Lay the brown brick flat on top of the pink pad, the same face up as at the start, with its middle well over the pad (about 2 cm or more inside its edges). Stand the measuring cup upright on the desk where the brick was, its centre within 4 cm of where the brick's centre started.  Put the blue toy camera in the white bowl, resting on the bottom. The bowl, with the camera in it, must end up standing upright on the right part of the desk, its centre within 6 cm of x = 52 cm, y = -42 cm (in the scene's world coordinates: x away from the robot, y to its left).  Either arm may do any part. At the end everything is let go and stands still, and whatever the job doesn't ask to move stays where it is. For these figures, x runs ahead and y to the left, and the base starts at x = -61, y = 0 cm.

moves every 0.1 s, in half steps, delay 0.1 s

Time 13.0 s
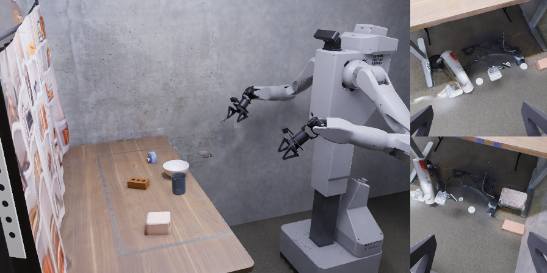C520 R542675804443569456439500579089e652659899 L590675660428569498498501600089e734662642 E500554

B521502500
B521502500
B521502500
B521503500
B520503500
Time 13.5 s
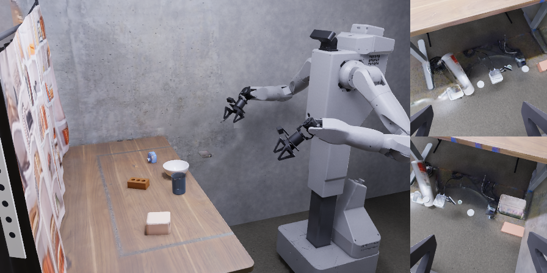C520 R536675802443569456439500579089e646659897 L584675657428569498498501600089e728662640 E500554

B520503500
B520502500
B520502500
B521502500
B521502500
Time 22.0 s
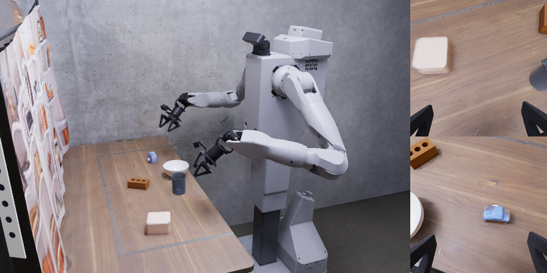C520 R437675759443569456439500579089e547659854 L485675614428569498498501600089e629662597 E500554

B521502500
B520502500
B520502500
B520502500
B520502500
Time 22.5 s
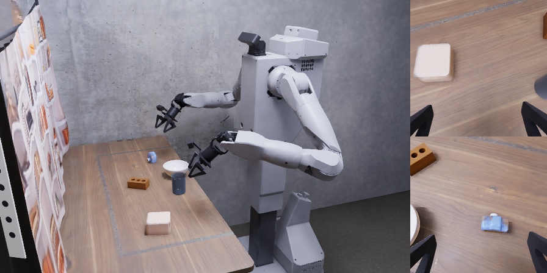C520 R431675756443569456439500579089e541659851 L480675612428569498498501600089e623662594 E500554

B521502500
B516502500
B511502500
B506501500
hold
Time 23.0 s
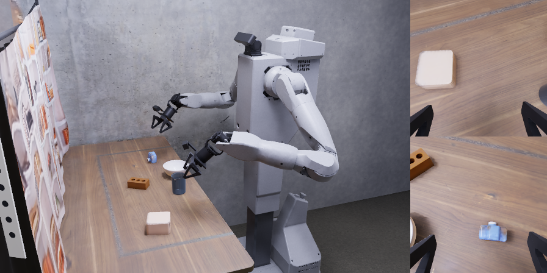C520 R426675754443569456439500579089e536659849 L475675610428569498498501600089e618662592 E500554

hold
hold
R499502502503500499500 L486504516501500496500
R501508504503502497500 L474508531502502494500
R500514506504502495500e484464522 L453514555502506494500e433492485
R501520509505504493500e477454528 L438508561498508493500e414486478
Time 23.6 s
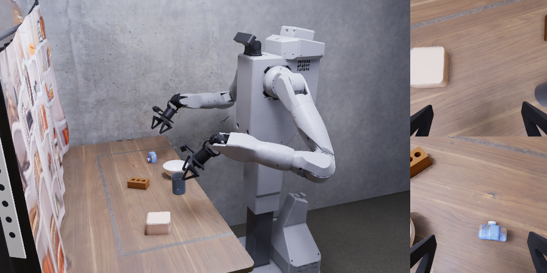C520 R427677754443570457440501580089e536659849 L473679615430572500499499600089e614663592 E500554

R499522515509502493500 L424512571497508490500e388488482
R491516518508504494500 L410518587498510489500e365490491
R495522513507504492500e476468513 L398524604496512486500e344488496
R502532511508504488500e473462516 L386530623497514484500e325484504
R502536518511504487500 L376534634496516482500e308476510
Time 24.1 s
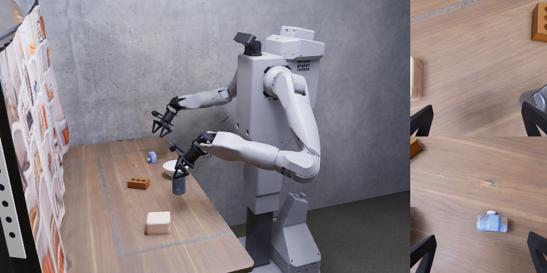C520 R428685755449577462442502582089e532653852 L462685628435576504505499600089e597662590 E500554

R489524526512508491500 L364538645496516482500e289470521
R494526517508506490500e475472506 L355542657495518479500e274464534
R501532509507504487500e471464511 L347544669493520476500e260458549
R499524515508502490500 L337546678492520476500e251450563
R484508522508506496500 L332548687492522476500e241442578
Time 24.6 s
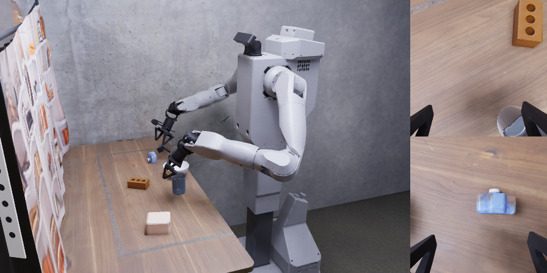C520 R430696759456585470445502584089e527648854 L449692644443582508510498599089e577661593 E500554

R492510512504504495500e476468508 L333544683489522477500e246436588
R500516506505502493500e473460512 L337542680489522477500e255430598
R496506511506502496500 L353530658490518481500e280424590
R482490515504504499500 L371522637488516485500e307422583
R492494506e485472507 L398508602491512490500e352432564
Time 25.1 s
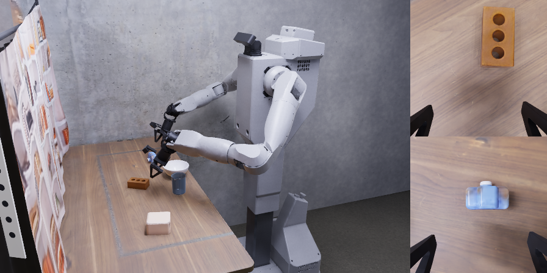C520 R429699761459588475448500585089e523644855 L432701664453587512518497598089e551657601 E500554

R499498504e486470510 L425494567491508495500e395446546
R495492507 L449484537494504498500e437462529
R487482506 L474480512
R497494503 L491484495
R499494504 L501500492
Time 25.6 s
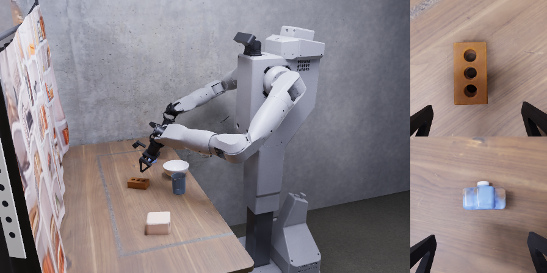C520 R429700762460588475449501586089e521642856 L420699676456589511523500597089e533649609 E500554

R499494502 L502502494
R499496502
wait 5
R487516495 L489518500
R475536491 L479538499
R465552484498504499500e474520472 L469556498e473476512
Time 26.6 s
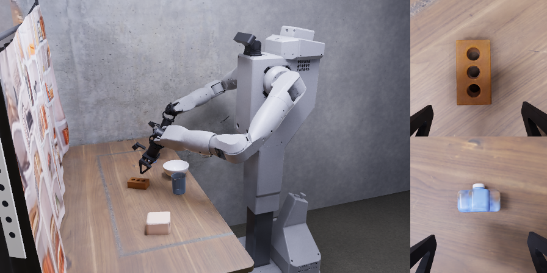C520 R426700763458588477449499586089e521642855 L419703674457590510523500597089e533649609 E500554

R469562472e469518468 L467556510e464470517
R469544481 L468534506499502502500
R461526484 L459512502
R469528481 L468522508
R478536484e472500482 L478532509e470478519
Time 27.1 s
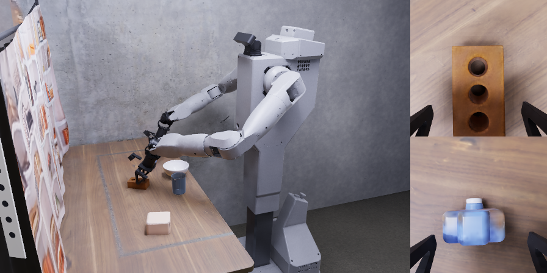C520 R419713760459588477450499587089e516647849 L413716674457590510523500597089e528647613 E500554

R490538480e473492486 L485530514e471474517
R491516488 L488510509
R479486499 L479482505
R485484499 L486480504
R501496498 L495490502
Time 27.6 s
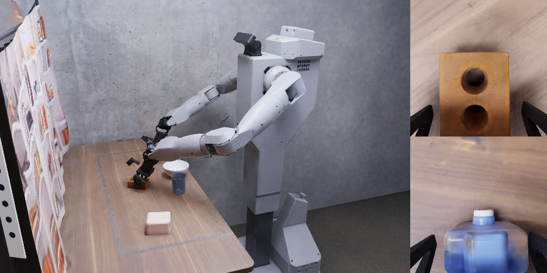C520 R417719757460588476450501586089e512648846 L411722676457590510523500597089e524645616 E500554

R501496498499500502460 L497494501502500501460
R502498501500500500460 L497494503500500500460
R502500501502500501460 L499494502500500500460
R502498501500500500460 L499494502500500500460
R500498500500500500460 L499496502500500500460
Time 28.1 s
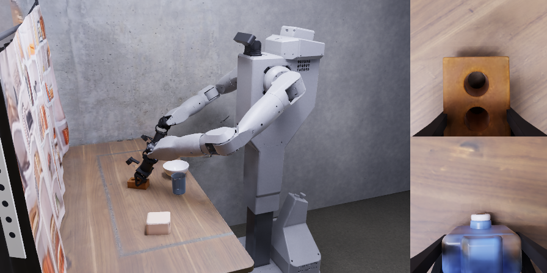C520 R416719757459588476450500587064e512648846 L411722676457590511523499597047e524644616 E500554

R502498501500500500460 L500498500500500500460
L499496502500502500460
L501496503500502500460
R500478500 L500484500
R500460500 L500470500
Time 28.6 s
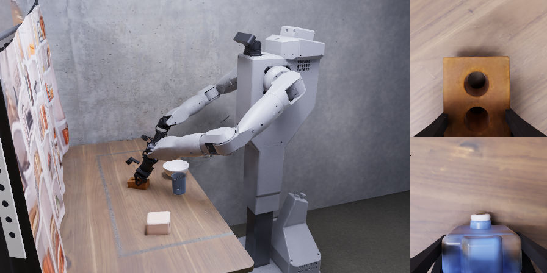C520 R416719757459588476450500587064e512647846 L411722676457590511523499597046e524644616 E500554

R500430500 L498448499
R493406502e481442523 L499432497
R491410501e477438524 L496434492e490452473
R483414505 L496446492e488448474
R487448502 L494464492
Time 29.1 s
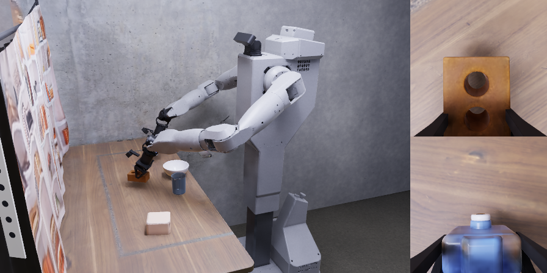C520 R418705757460589476450501587064e510640850 L412711677458590511524499597046e523640613 E500554

R496478499 L489476494
R501494498 L499494497
R503498497
R502498494
R500496494
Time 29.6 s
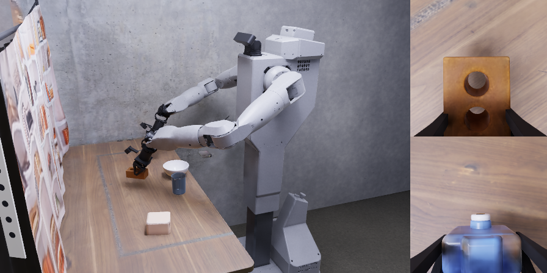C520 R416700758458588476450500587064e509637851 L410707676457589511524500597046e522636611 E500554

R499496496
R501496498
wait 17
R508496490500498500490 L506494483
R516496480500496500490 L512494466
R530496464500492500490 L523492434
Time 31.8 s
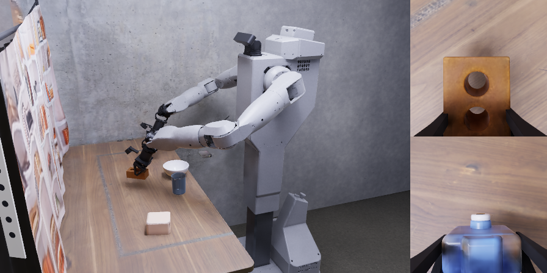C520 R417700757458588476450500587064e509637851 L411707676457589511524499597046e523635609 E500554

R538496452500490500490e487490495 L529490413
R550492437500488500490e482490491 L536488385
R550482431497488501490 L540484374
R544468424497488503490 L545480367
R551478421499486502490 L545480365497500501490
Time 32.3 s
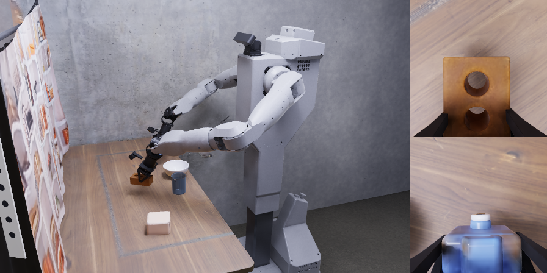C520 R429701744462589473442500582064e507638849 L420706654457590512524499597046e534631595 E500554

R565488413498484499490e476512472 L546480368
R568490409498482499490e472508471 L545480367
R560482413497484501490 L544478369500500500490
R549472414496486505490 L544478369
R557480416497484501490 L545478367
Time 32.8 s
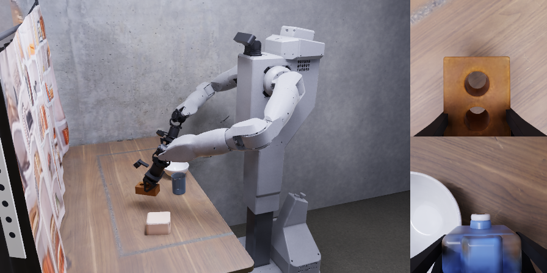C520 R444699725465589469432499574064e502643843 L432704625458590513526499597046e551624580 E500554

R559492421498484499490e466504463 L544478369e575480463
R550506435498486499490e464494468 L543478371497500501490e573486468
R534506444497488501490 L545482372
R511514463499494504490 L549500386
R502532475 L542498394
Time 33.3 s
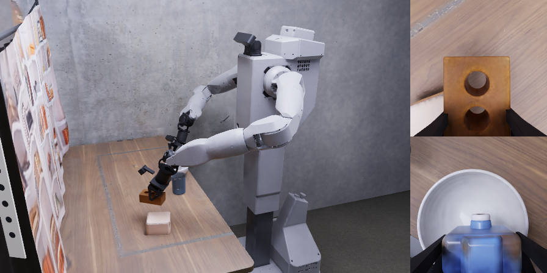C520 R457701710470589465424500565064e497646835 L442700596457589513527499596047e567619572 E500554

R501548490e487492489 L525500422
R505554498e485486495 L513502445e520506497
R496536501 L504516476e507518505
R475512498498504506490 L503534497
R485514499 L511550506
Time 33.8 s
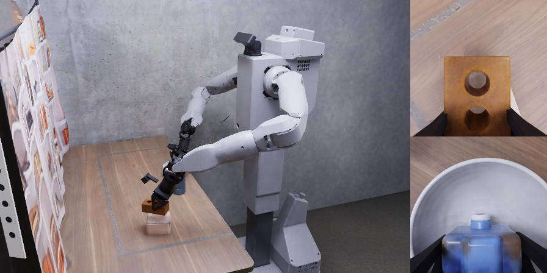C520 R459712708470589465424500565064e495647832 L447700579455589511525501597047e574618570 E500554

R499518497e489488496 L504538508
R501510498498500499522e488486498 L497512503500502500540
R496500499500498500522 L496498501500502500540
R490494503502500501520 L496494501500500500538
R495498502 L496494501500500500517
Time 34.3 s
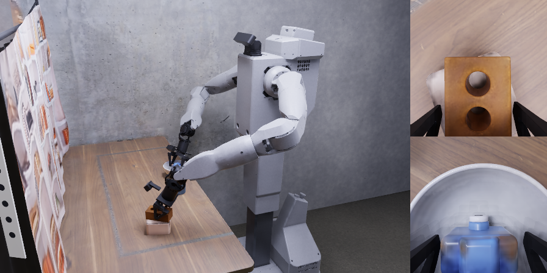C520 R458715707469588464424500565083e494646831 L449709581457590512527500596079e573621571 E500554

R497498503 L496496501
R497498503 L496496499
R497498503 L497494501
L500496500
hold
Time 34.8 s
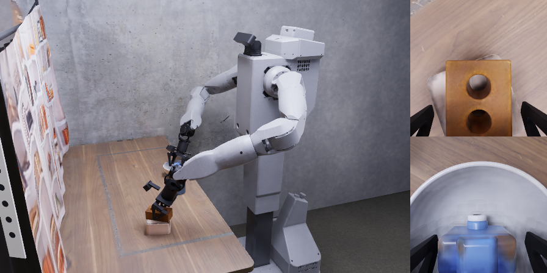C520 R458715707469588464424500565084e494646831 L448708581457590512527500596088e573621571 E500554

hold
hold
hold
hold
hold
hold
hold
hold
hold
L500496500
L500496500
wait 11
R500488500 L500476500
R500478500 L498454499
R501466498 L498430499
R498458499 L496414494
R497452501e482464509 L502426513499502502495
R497450503e480460508 L505444534500506500495
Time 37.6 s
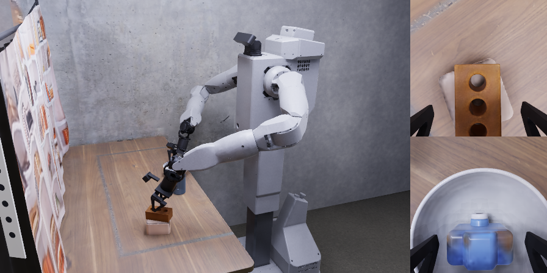C520 R458710707470589464424501565084e493644832 L448696582457590512527500596087e575617569 E500554

R490448503 L512470568499522496486
R488454504 L515486590498534493490
R491470514498500499493 L515496607498538495484
R490476522499500496493e491458518 L512494617498536495490
R483484530500500489478e489450519 L514494617498538495484
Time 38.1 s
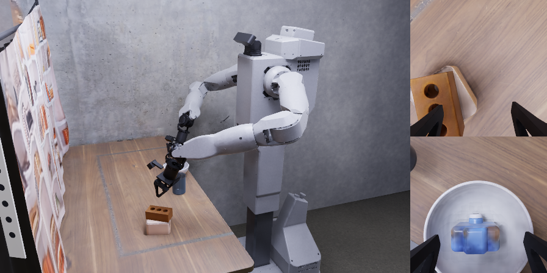C520 R457701708471588464424501565080e490638834 L452692600464591519547500588065e574614569 E500554

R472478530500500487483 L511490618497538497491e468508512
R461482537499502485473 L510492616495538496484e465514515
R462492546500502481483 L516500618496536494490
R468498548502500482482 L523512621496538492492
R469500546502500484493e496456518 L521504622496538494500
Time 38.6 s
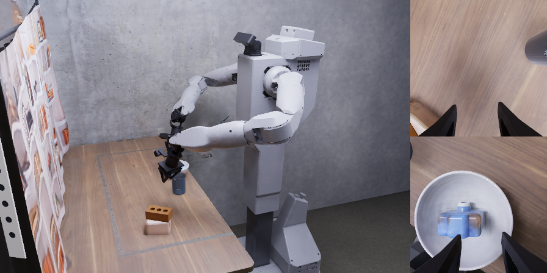C520 R452699716485592463424513564038e489630838 L455692627476594526573500569041e565615572 E500554

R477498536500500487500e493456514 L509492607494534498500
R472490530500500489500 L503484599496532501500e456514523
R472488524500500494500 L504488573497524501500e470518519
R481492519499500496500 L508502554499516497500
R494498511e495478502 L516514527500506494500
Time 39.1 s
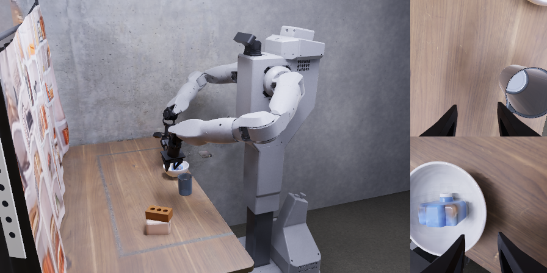C520 R446699723494593463426521564032e489624841 L457690650483595527588502547040e555616576 E500554

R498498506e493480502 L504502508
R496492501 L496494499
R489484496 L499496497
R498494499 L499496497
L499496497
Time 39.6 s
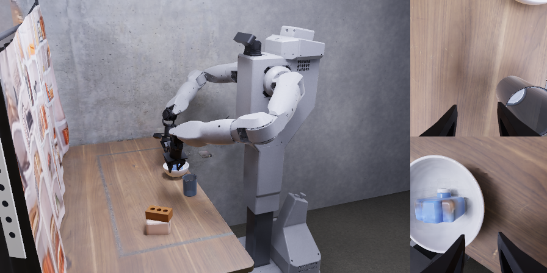C520 R447700724496593464426522563032e488622841 L460693653487595528589499545040e554617577 E500554

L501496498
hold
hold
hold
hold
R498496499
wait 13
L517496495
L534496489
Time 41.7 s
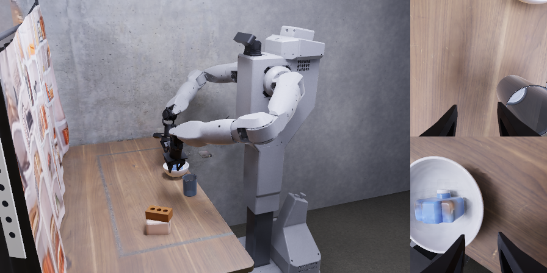C520 R447700724496593463426522563032e488622841 L460693652486595528589499546040e555617576 E500554

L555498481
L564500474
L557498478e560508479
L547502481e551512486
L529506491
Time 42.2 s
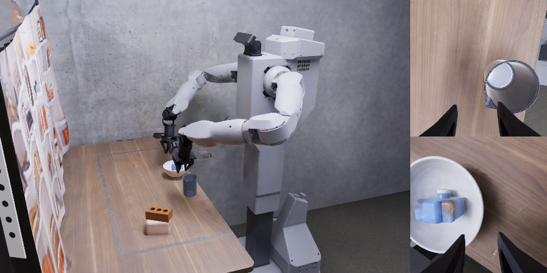C520 R447700724496593463426522563032e488622841 L470691648485595527589501546040e565617572 E500554

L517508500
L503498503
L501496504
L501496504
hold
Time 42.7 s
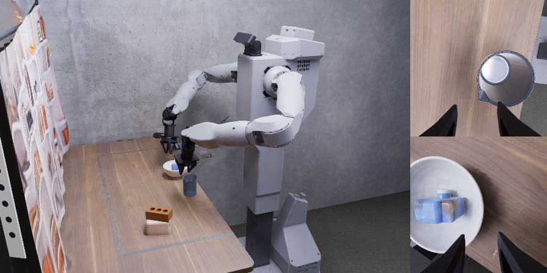C520 R447700724496593463426522563032e488622841 L473693647486595527589500546040e568618572 E500554

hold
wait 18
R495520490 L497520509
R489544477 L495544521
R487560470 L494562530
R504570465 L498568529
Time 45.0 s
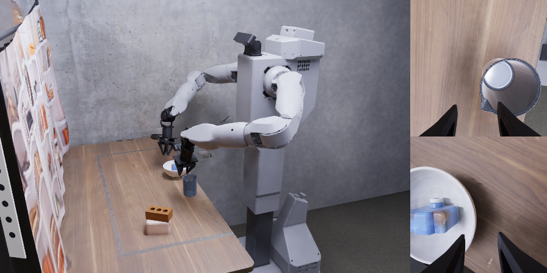C520 R443703723494593463426521564032e487623839 L472697649485595526589501546040e566620573 E500554

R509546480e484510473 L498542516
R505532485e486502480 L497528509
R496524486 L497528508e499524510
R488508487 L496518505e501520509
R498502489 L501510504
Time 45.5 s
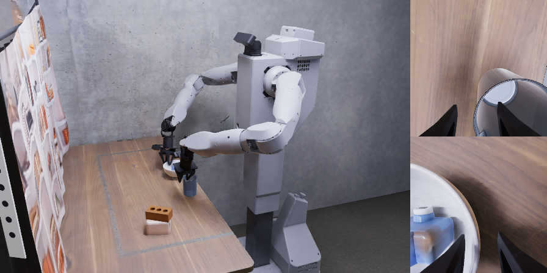C520 R444715719496593464426522564032e484627834 L470706652485595526589501546040e563626576 E500554

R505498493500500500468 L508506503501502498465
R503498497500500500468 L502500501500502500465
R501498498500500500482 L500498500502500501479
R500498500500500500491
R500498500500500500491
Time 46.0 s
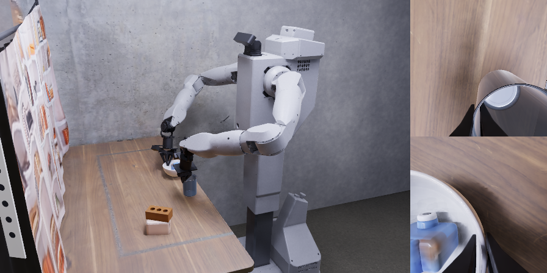C520 R445715718496593463426522564010e484628833 L471708653486595527589500546006e563628576 E500554

R500496500500500500491
R500478500 L500482500500500500505
R500460500 L500468500
R499446497 L500458500
R496432492 L497452497
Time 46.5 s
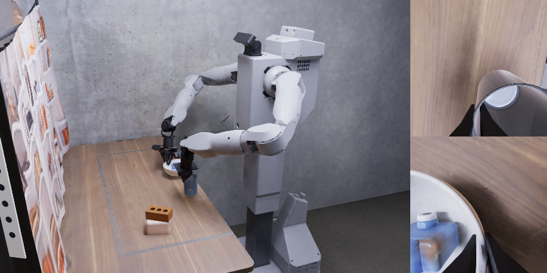C520 R446714719496594466426521564010e484627833 L472706654487595528589499545006e564627576 E500554

R490446492 L495466496
R494468494 L498482495
R499486497 L499494496
R503490497 L501496498
R503490499 L501496498
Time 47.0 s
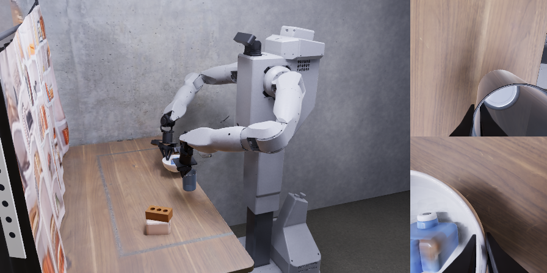C520 R444707718496593465426521564010e483625834 L471700653485595528589501545006e564625575 E500554

R501492498 L501496498
R499492497 L501496498
R499492497
R499494497 L501496498
R498496499
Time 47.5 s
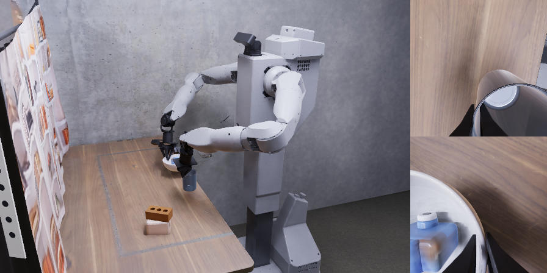C520 R445707718496593464426522564010e484624835 L471701653485595527589500546006e563625575 E500554

R498496499
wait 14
R489496513 L486496504
R476496525 L474496508
R457496550 L457496514
R439498570 L444494520
R430498583 L427494525
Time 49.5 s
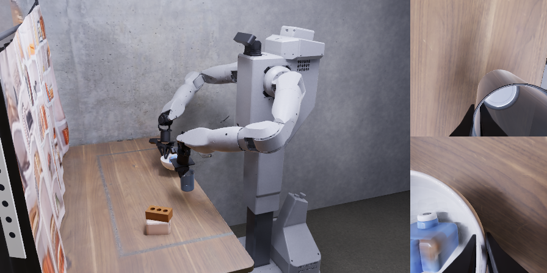C520 R440706722497593462425523562010e484623836 L467701654486595527589499546006e559626577 E500554

R426500588 L417492530
R427500586 L405490534
R429500587 L400490537
R430498583 L396490537
R429498585 L395490539
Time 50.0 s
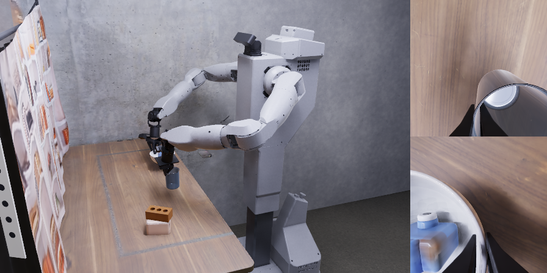C520 R422706741497593463425522563010e487618841 L447701660487595527588499547006e543627587 E500554

R427498585 L397490540
R427496585 L399490538
R426496584 L399490538
R426496582 L397490538
R426496582e494504492 L406492537
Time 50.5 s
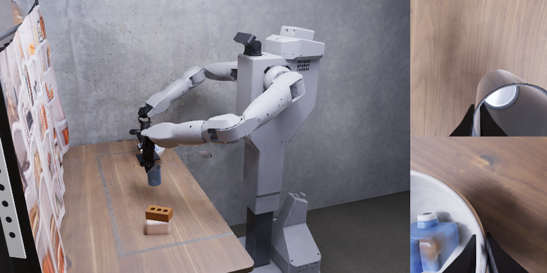C520 R406706761497593463426523563010e487616842 L423700667487595528588498547006e524626602 E500554

R426498582e492510487 L415492536
R435506570 L432498529e455508573
R442514568 L443502524e463512568
R451514553 L463512521
R458510536 L483528511
